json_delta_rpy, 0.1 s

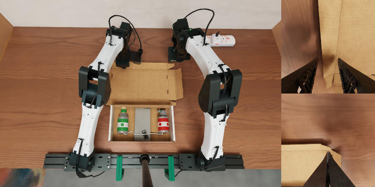R 499 -158 77, 20 1 -98, 2 -100 0, 0. L 502 110 27, 5 -1 -100, -100 2 -5, 52. Camera 65 30 790, 32 -1 -95, 0 -100 1

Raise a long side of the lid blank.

{"right": {"position": {"x": -0.3, "y": -0.3, "z": -0.3}}, "left": {"position": {"x": -0.3, "y": 0.1, "z": -3.0}, "grip": 0.53}}
